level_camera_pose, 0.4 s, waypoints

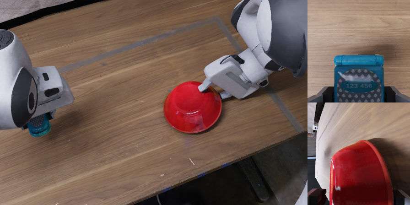R 159 819 566, -75 62 -22, 59 78 21, 76. L -284 759 444, 0 100 0, 91 0 42, 52. Camera 883, 0 84 55, 100 0 0
R540705392425562478559578521076 L429690361500600500591500542052

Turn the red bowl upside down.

R542709389438575479571566524078 L429690361500600500591500542050
